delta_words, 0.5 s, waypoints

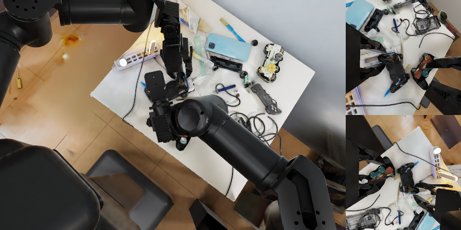R -25 784 151, -4 98 21, 97 -1 25, 50. L 26 826 316, 14 93 -33, -99 14 -4, 38. Camera 865, 0 98 20, 100 0 0

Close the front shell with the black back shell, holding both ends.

R left 60 down 27 away 108 tipaway 11 ccw 29 open 1 L right 0 tipaway 0 close 12
